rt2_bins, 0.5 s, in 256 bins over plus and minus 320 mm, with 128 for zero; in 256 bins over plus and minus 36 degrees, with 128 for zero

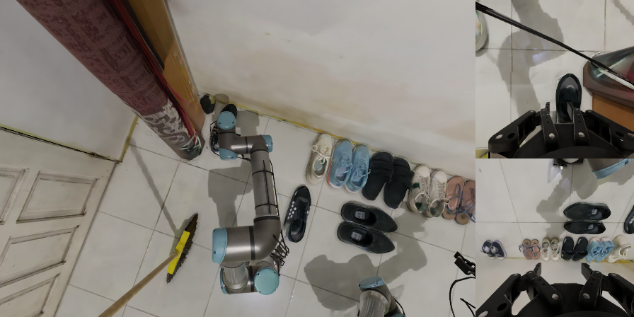R 373 -360 423, 49 -1 -87, -1 100 -2, 88. L 583 695 137, 0 5 -100, -1 100 5, 44. Camera 303 536 1481, 14 5 -99, 32 -95 0

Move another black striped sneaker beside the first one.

0 128 128 128 128 128 128 0 128 129 112 128 128 128 128
